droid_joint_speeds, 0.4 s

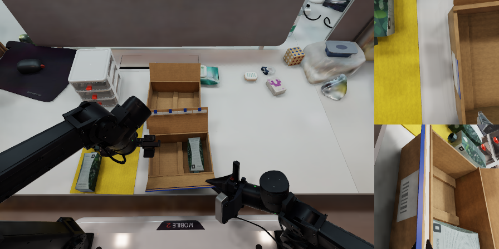R joints 44 39 8 8 -21 -63, 154 -76 101, 37 85 -38, 68 4 74, 4. L joints -40 81 70 -66 -10 -36, 242 147 139, 23 -1 -97, -3 -100 0, 67. Camera 0 -4 704, 50 -1 -86, -1 -100 1

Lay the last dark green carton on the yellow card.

[0.00, 0.00, 0.00, 0.00, 0.00, 0.00, 1.00, -0.33, 0.42, 0.38, -0.04, -0.06, -0.38, 0.23]
